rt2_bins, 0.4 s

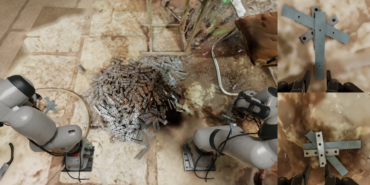R 208 -715 122, 0 0 -100, 82 -57 0, 30. L 247 753 81, 0 0 -100, -42 -91 0, 33. Camera -155 -16 1214, 44 1 -90, 0 -100 -1

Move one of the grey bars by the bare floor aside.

0 129 130 98 128 128 149 169 126 130 116 128 128 128 162
